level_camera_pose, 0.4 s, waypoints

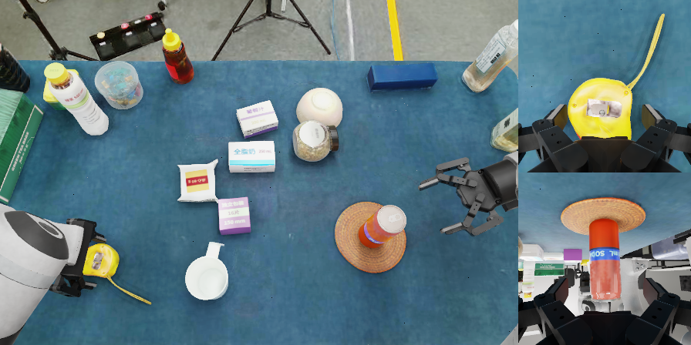R 343 710 214, -89 36 -28, 29 -3 -96, 85. L -339 807 125, 24 97 -2, -6 -1 -100, 85. Camera 831, 0 93 38, 100 0 0
R586677303411536472529497404085 L415702281524597498494499400085

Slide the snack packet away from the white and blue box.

L424685289521598500496501400085
